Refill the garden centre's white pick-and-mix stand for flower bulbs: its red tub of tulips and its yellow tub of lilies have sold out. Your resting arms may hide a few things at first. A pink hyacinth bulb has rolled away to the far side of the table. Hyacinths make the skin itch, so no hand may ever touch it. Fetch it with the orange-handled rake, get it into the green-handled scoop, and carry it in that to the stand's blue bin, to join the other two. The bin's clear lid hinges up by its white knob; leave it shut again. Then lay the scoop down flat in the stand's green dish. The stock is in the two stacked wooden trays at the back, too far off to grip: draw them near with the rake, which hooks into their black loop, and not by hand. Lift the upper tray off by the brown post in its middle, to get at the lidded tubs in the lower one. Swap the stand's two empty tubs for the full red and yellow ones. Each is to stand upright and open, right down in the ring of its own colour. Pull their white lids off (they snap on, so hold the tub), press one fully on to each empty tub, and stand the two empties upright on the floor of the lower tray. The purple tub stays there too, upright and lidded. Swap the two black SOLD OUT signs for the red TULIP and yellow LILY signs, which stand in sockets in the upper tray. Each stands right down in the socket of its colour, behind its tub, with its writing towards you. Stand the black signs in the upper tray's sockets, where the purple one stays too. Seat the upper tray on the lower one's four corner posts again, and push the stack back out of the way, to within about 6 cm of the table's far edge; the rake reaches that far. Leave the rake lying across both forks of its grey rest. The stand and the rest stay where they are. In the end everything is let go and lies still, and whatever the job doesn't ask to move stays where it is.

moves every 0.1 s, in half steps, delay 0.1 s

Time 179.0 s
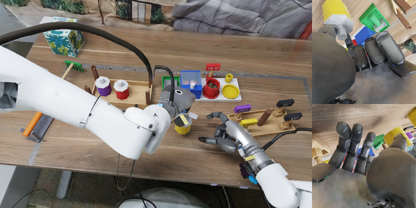C558 R539680336411522540542505591074e627599238 L520674340497600509518491598014e427577305

L498546500
L500540498e514514503
L498532496e512506503
L498522500
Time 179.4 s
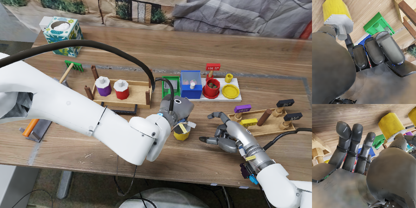C558 R540680336411522540542505591074e627599238 L520681339497600509518492598014e429582305

L498510504
L500504500
hold
hold
